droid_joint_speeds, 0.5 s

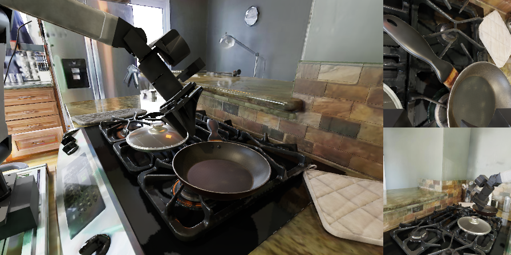R joints -14 104 83 -33 15 -25, 412 -165 123, 49 -39 -78, -1 -90 45, 37. Camera 167 -536 307, 53 77 -36, 82 -57 1

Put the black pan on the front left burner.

[-0.03, 0.15, 0.06, -0.01, 0.02, 0.01, 0.49]
